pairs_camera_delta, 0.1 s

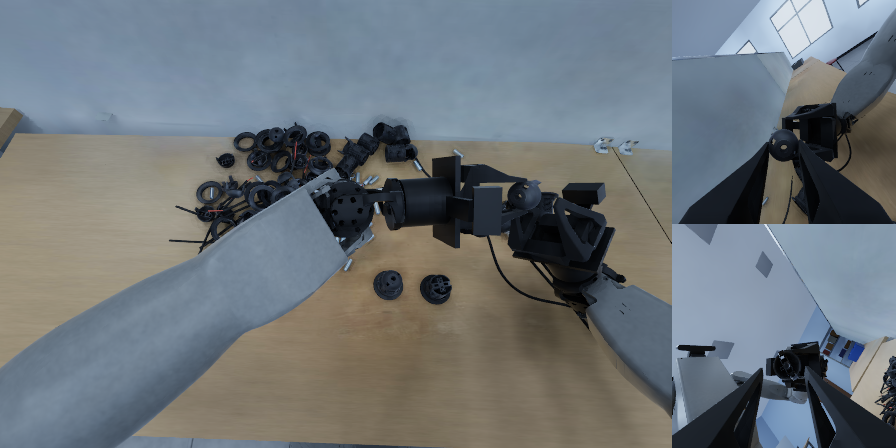R 250 -22 379, -67 -58 -47, -51 -10 86, 49. L 217 -34 370, 100 -7 6, 6 98 17, 35. Base. Head 0 62. Camera 573, -1 -42 -91

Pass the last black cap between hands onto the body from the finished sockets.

R: position x=+4 y=+16 z=+15 rotation rx=+4.1 ry=+3.9 rz=-2.9 grip=+1 | L: position x=-8 y=+12 z=+12 rotation rx=-0.6 ry=-4.4 rz=+4.8 grip=-12 | base forward=+0 left=+0 turn_left=+0.0 | head pan=+0.0 tilt=+0.1
